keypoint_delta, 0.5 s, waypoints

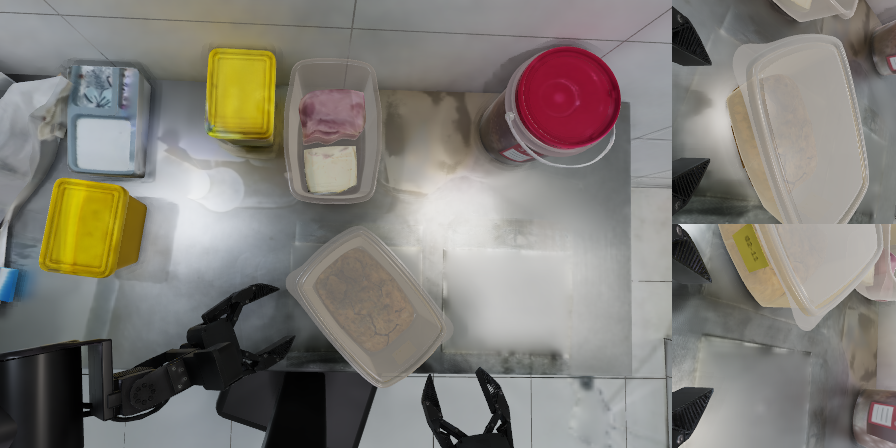R 247 655 -226, -9 63 77, 99 0 12, 89. L -66 625 -112, 67 70 25, 32 3 -95, 82. Camera 699, 4 100 7, 100 -4 0

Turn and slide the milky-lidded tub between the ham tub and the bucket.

R500500500495500499504500500 L525502436501498553460504518
